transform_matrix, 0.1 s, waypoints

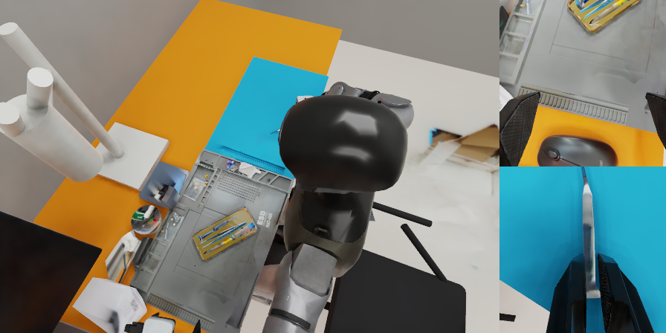R 108 -342 12, 56 32 -77, 50 -86 1, 9. L 194 280 125, 14 -66 -74, -98 -20 0, 81. Camera 65 201 746, 17 -42 -89, -94 -35 -1
right matrix: 0.659 0.503 0.559 0.108 0.392 -0.864 0.316 -0.342 0.641 0.011 -0.767 0.012; gripper: 0.009
left matrix: 0.148 -0.979 0.138 0.194 -0.721 -0.202 -0.663 0.280 0.677 -0.001 -0.736 0.125; gripper: 0.081

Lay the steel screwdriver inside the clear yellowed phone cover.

right matrix: 0.666 0.498 0.556 0.111 0.382 -0.867 0.319 -0.323 0.641 0.000 -0.767 0.061; gripper: 0.005
left matrix: 0.143 -0.980 0.138 0.194 -0.725 -0.199 -0.660 0.280 0.674 -0.006 -0.739 0.125; gripper: 0.082
